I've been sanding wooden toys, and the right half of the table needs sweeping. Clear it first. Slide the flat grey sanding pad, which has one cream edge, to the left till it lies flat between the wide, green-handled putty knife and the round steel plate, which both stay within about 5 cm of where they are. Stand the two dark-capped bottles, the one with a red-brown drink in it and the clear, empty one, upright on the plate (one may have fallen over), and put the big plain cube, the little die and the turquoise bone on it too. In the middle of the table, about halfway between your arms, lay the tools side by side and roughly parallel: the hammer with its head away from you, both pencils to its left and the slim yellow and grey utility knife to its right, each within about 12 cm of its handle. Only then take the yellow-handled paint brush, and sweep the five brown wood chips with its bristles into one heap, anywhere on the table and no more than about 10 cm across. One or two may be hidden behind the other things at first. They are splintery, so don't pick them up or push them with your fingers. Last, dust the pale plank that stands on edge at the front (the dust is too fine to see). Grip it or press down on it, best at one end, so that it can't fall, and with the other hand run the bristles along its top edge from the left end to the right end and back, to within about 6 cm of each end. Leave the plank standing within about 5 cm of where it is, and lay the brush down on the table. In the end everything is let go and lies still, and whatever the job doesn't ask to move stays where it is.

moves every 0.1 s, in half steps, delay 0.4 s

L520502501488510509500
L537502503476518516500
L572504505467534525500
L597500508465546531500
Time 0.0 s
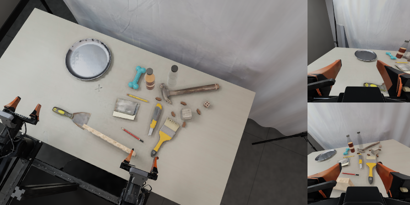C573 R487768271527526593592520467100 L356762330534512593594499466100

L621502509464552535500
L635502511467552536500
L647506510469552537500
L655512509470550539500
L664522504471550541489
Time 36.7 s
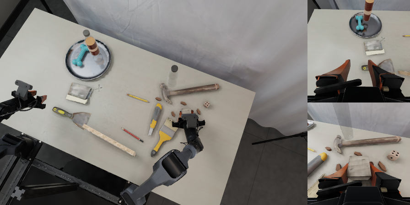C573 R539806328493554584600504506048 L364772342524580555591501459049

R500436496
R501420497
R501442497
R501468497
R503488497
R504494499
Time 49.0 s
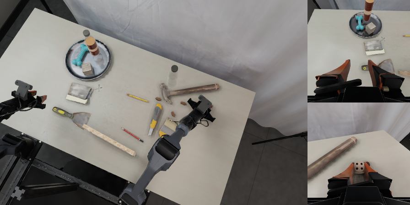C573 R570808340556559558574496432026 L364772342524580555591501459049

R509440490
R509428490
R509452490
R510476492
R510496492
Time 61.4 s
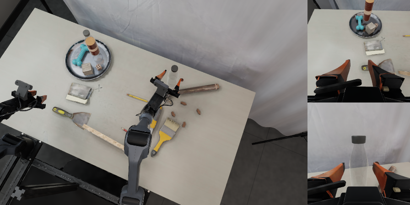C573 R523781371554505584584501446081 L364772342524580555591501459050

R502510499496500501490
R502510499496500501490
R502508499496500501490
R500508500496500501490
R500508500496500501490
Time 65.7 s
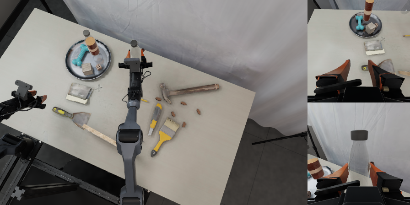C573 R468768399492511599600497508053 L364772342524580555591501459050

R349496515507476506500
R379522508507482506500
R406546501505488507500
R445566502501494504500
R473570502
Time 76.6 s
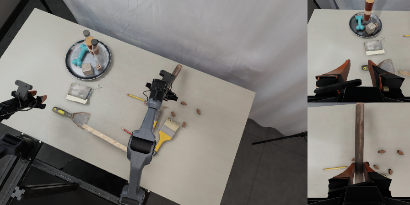C573 R506787345506598519594501466024 L364772342524580555591501459050

R408474488525408510490
R405478487528408511490
R405482487532412511490
R406484484532416511490
R413492486532424511490
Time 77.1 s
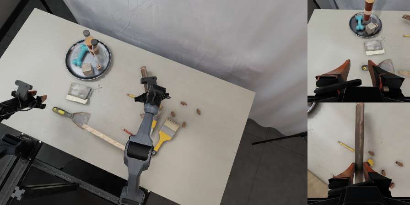C573 R489788337483597517595512529024 L364772342524580555591501459050

R420500488532432511490
R436520494528446511490
R448536498523460510490
R464540505518476508490
R475544507511488506490
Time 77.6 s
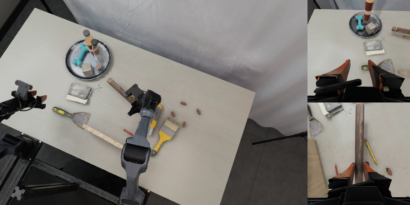C573 R473793331464592515562512577024 L364772342524580555591501459050

R482532509507496506490
R485518510505500507490
R485504506503500507490
R485498501500500506490
R486502497
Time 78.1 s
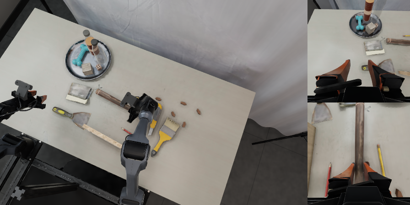C573 R469805330460590516547506588024 L364772342524580555591501459050

R487506494498500505490
R487506494
R485504493498500505490
R485504493498500505490
R485504493496500506490
R485504493496500506490
R485504493498500505490
R485504493498500505490
R485504493496500506490
R486504492498500505490
R485504493498500505490
R485504493496498506490
R485504493496500506490
R485504493496500506490
R487504494
R485504493498500505516 L530502499495514504500
R485504493498500505516 L559506499489528506500
R491478493498500505513 L609506499485552512500
R498452488 L643510499482568515500
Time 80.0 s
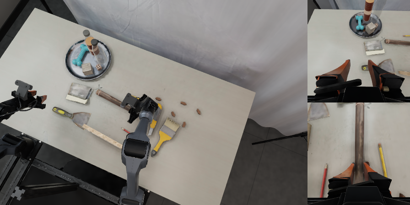C573 R469807330459590517547505588024 L364772342524580555591501459050

R521424466494522500500 L669514493481578518500
R543404445490542497500 L679518487481582518500
R563420418489566494500 L681522480485582516500
R569446399487578494500 L681526476485582516500
R569466390492584495512 L678526473489582515500
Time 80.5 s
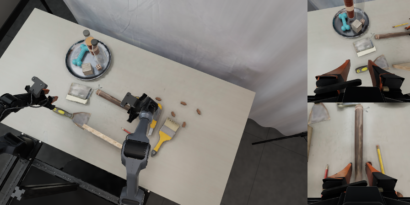C573 R469801331459589520550504587038 L384775342532588536572502431050

R573472393498588494512 L678526473492582514500
R572470396505588496515 L677522471497580508500
R572466396507588497510 L677520471499580503500
R573464395512588498513 L671524465501578497500
R573464393516588498509 L664528459502578495500
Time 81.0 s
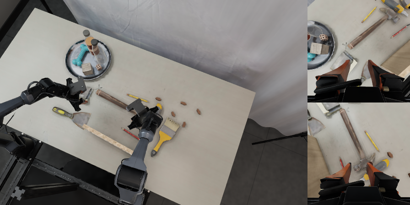C573 R483786313478592533587502550049 L422782340534594508523500403050

R570468396518584497512 L639534454503572492500
R565474400518580497508 L616540451503564492500
R556480412518570497500 L576542458500546494500
R549486421516562498500 L547544467499530496500
R538490436515548499500 L523528476497516499500
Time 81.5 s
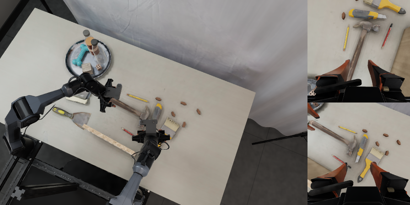C573 R497777293508587548599497489070 L457789336534594492471502404050

R528494449510538498500 L513508484499508498500
R516500470506522500500 L510494488499506496500
R509504484502512499500 L508488488499504496500
R503506492 L508488488499504496500
R502508493 L508488488
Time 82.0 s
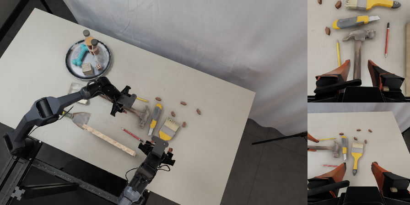C573 R507772279531580551587499450074 L466799331533593485453502412050

R500508494 L508488488
R498508494 L509488490
R498508494 L508488488
R498508494 L508488488
R498508494 L508490488
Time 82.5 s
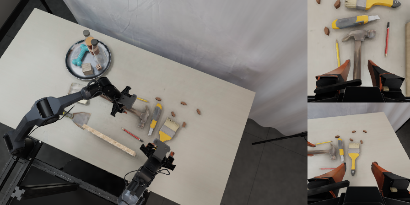C573 R508772277534579551584499446074 L467799331533593485453502412050

R499508496 L508490488
R499506496 L508488488
L508490488
L508490488
L508490488
L506490489
L506490487
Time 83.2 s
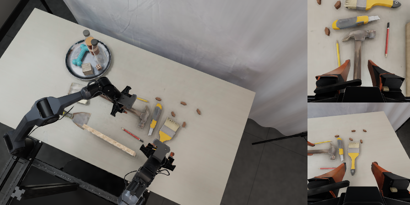C573 R508773277534580550584499445074 L467799331534593485453503412050

L506492487
L506492487
L514508486
L520526486499504496500
L527538486500504496500
L530542484500506494500
L526534484500504496500
L522526485499504496500
L517510487499504496460
L513498489499504496460
L511490489500504496465
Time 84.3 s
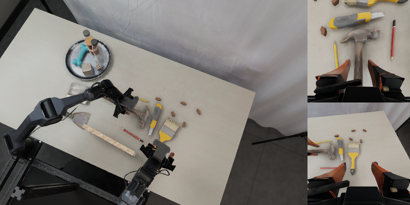C573 R508773277534580550584499445074 L470807331534593485452504412050

L510490488499504496476
L510490488499504496476
L510490488499504496476
L510490488
L510490488
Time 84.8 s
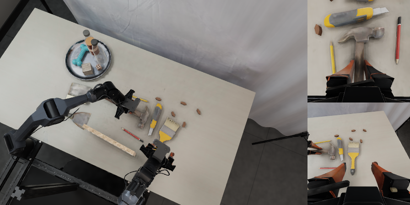C573 R508773277534580550584499445074 L470809331534593485452504412025

L510490488
L509490490
L507492491
L507492491
L507492491
L507492491
L507492491
L507492491
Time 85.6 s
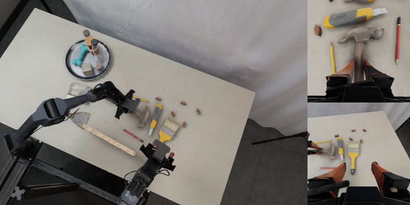C573 R508773277534580550584499445074 L471809330534593485451504413025

L507492491
L507492491
L507492491
L506492493
L505494496
L504494499
L502492499
L502492499
L502494499
L502494499
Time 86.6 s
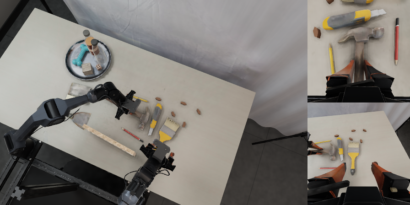C573 R508773277534580550584499445074 L471809329534593484450504414025

L502492499
L502494499
L502494499
L502492499
L507480502502498495490
L512470504503498492490
L514446503503498490490
L515420505504496488490
L511388511504492488490
L504358516506488487490
L496354540506462489490
L490364564507438491490
L485404585503416497490
L479440598500404500490
L475456604499398498490
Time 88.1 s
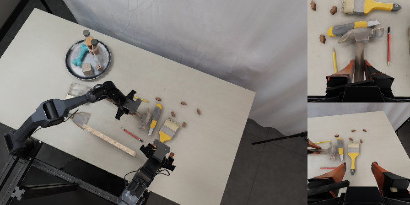C573 R508773277534580550584499445074 L473798328537592485453504412025

L473458604500396496490
L473456609503394490490
L471458609503394486490
L468458608506396483490
L465458605508398482490
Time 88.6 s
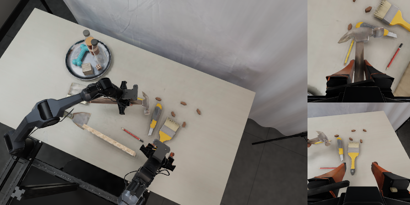C573 R508773277534580550584499445074 L469793340533594506509503400025

L465460599511406483490
L465460593511414483490
L469484580511428485490
L471508571512440487490
L482524558511460489490
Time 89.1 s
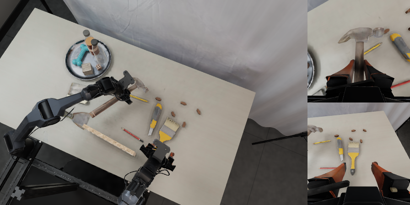C573 R508773277534580550584499445074 L463794355523594526569503428025

L490532547510476492490
L493520539511488494490
L495506536512492493490
L493492533511494494490
L491486531509494496490
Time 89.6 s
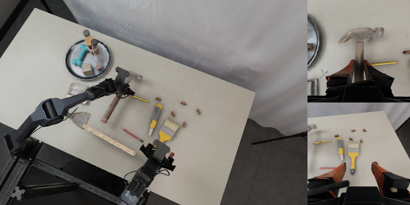C573 R508773277534580550584499445074 L459803362514593534590503456025

L487488527508494499490
L483496523505494502490
L483494523505494502490
L483492523505494502490
L484492525505494502490
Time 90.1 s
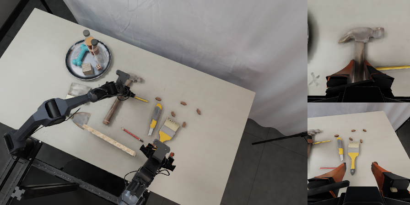C573 R508773277534580550584499445074 L459809362514593535590503456025

L484492525504494500490
L483490523505494502490
L483492523505494502490
L484492525504494500490
L483492523505494502490
L483492523505494502490
L483492523504494500490
L483492523505494502490
L483492523505494502490
L483492523504494500490
R489506511494486500500 L484492525505494502515
R478512521487472499500 L483492523505494502515
R459522537478450498500 L480462520505494502512
R446526550471434498500 L474436516505494502500
R437530560469422497500 L433408510501496504500
R432532562469416497500 L400394506497498503500
R429534561471412496500 L354414498493498505500
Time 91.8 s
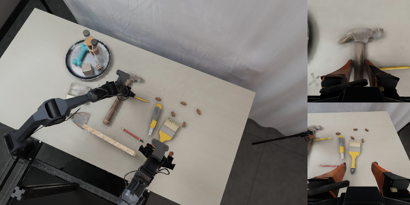C573 R505775278529582549590494456074 L459809362514593535590503456039

R428538559471412496500 L327442495491498505500
R428536559473410497500 L315466487493498503507
R428534559474410499500 L317476480496498500507
R430534557477412500500 L319472475504498494509
R428534553478414500500 L321468474510498492506
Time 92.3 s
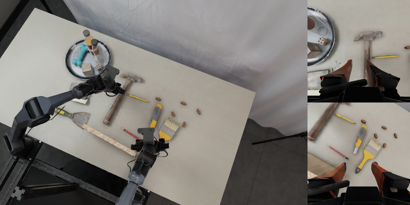C573 R492783289505592538598489515074 L441789359514594531589502455039

R434536545484424502500 L321464474515498490508
R440538538486432503500 L321464474519498488506
R454546526489452504500 L325468468524496489507
R468552518493468503500 L330474464525494493500
R481536512497484503500 L350484465526492496500
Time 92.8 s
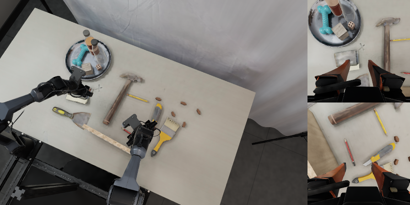C573 R479790300488597520571494570074 L405781352519593532589497454053

R489518511501494502500 L367490465525490499500
R494504511 L393494472522490500500
R495502508 L414498477518490502500
R495502508 L446504488510494505500
R497502508 L468508495504494505500
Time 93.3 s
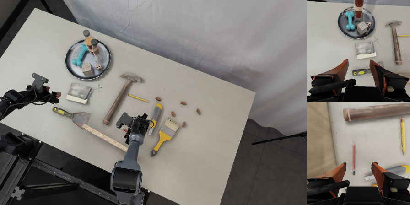C573 R474798302484598510553500585074 L374773344526584547590497456060

R497502508 L480510499
R497502508 L483512500
R497502508 L483512500
R495502508 L483512500
R496502506 L483512500
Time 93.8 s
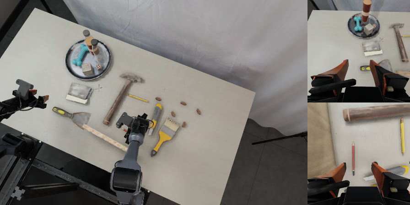C573 R474798302484598510553500585074 L366771342525580554591500458060

R496500506 L483512500
R498500505 L483512500
R498500505 L487512499
R498500505 L489508500
R498500505 L494504500
R498500505 L496500501
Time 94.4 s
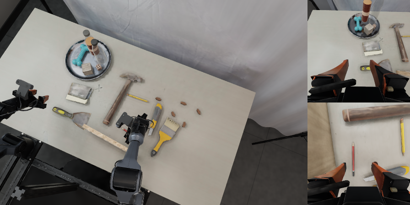C573 R473799302483598510553500585074 L365771341525580554591500458060

R498500505
R500500504
hold
hold
hold
